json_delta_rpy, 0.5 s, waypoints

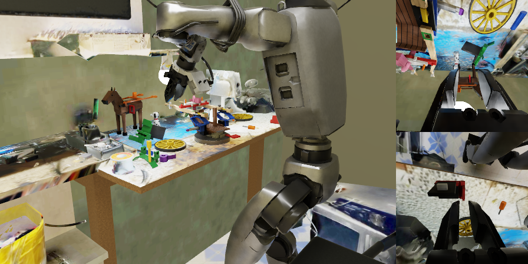R 168 -255 64, 1 4 -100, -19 98 4, 14. L 288 135 133, 47 3 -88, -6 100 0, 30. Camera -363 749 302, 64 -71 -29, -74 -67 0

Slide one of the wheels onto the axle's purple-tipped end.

{"right": {"position": {"x": 0.0, "y": 0.2, "z": 0.0}, "rotation": {"roll": 0.0, "pitch": 0.1, "yaw": 0.0}, "grip": 0.18}, "left": {"position": {"x": -45.8, "y": 29.1, "z": -57.5}, "rotation": {"roll": 0.6, "pitch": -11.8, "yaw": 8.9}, "grip": 0.37}}
